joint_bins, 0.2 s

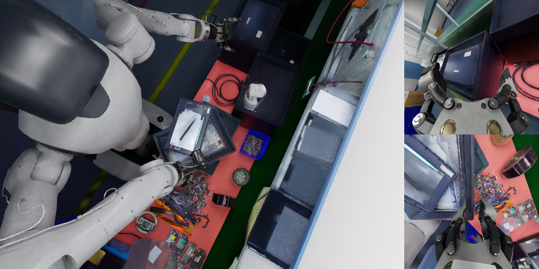R joints 51 -70 -48 -122 41 17 29, 337 -41 238, 19 25 -95, 80 -60 0, 25. L joints 145 -69 -138 -126 77 4 -15, 246 615 269, 80 54 -28, 26 -73 -64, 121. Camera 417 -51 1098, -11 21 -97, 88 47 0

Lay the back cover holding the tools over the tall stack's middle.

128 128 128 128 128 128 128 56 141 125 141 129 167 150 162 255
